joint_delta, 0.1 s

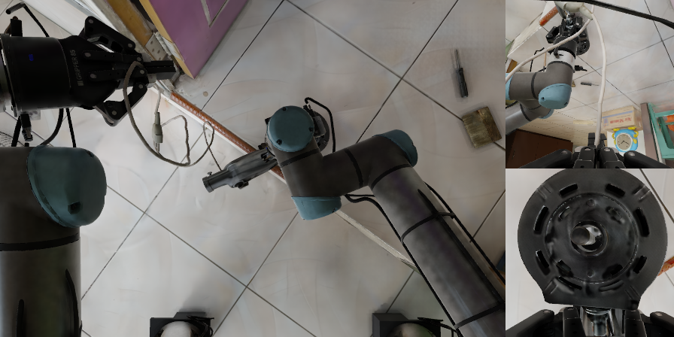R joints 112 -65 95 -121 -90 271, 526 49 259, 1 0 -100, -93 -37 -1, 40. L joints 90 -86 81 -107 -144 62, 571 226 694, 23 -81 -54, 96 28 -1, 4. Camera 412 106 1130, 8 1 -100, 1 -100 -1

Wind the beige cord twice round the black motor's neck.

R501503502497500502499 L500500500500500500496
